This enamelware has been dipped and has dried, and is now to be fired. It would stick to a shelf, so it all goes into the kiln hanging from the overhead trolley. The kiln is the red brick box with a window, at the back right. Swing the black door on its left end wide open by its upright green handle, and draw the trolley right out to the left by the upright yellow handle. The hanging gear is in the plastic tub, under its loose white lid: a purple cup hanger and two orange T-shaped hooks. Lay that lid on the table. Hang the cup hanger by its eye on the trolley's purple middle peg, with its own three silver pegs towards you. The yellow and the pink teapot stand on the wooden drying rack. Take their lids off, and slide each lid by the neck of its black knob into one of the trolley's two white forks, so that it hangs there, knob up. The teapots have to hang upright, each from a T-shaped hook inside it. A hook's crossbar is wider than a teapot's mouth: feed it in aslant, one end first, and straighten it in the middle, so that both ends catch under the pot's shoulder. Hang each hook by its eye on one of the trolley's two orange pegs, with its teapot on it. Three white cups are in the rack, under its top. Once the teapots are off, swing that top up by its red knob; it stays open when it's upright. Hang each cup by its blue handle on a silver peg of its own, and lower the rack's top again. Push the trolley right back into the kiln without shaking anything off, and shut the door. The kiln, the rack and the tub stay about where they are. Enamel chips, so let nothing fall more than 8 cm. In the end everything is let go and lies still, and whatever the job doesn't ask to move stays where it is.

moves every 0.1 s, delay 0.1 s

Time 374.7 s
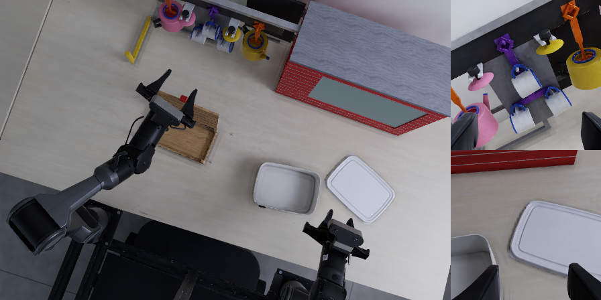C583 R575765239534563570590500457048 L474748317545521587582530451074

L491544473473484481500
L496541494479487486500
L504529510488493492500
L509519518494497496500
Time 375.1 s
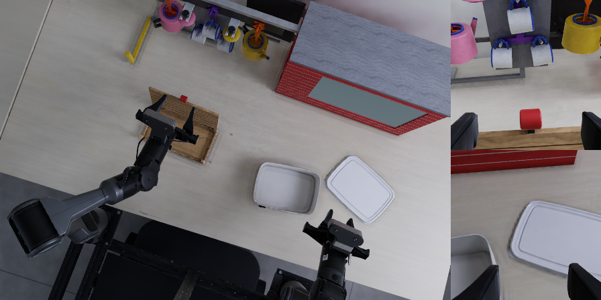C583 R575765239534563570590500457048 L472762311535536587592503462074

L507509514
L506505506
L505504500
L504504499
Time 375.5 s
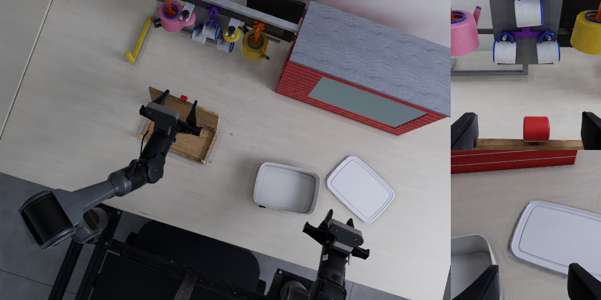C583 R575765239534563570590500457048 L473763315533536587593500464074

L504503499
L504503498
L503503498
L502502499
